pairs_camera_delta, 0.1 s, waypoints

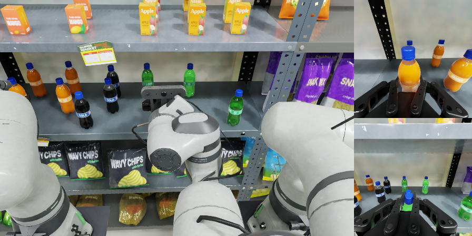R -47 -77 853, -5 -50 86, 100 -2 5, 26. L -634 -82 1014, 1 -30 95, 100 2 -1, 55. Camera 690, 2 -77 -64

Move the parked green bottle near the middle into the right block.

R: position x=+43 y=-14 z=+18 rotation rx=-0.3 ry=+0.1 rz=+0.4 grip=-26 | L: position x=-6 y=-4 z=+9 rotation rx=+0.2 ry=-0.6 rz=-0.4 grip=-39
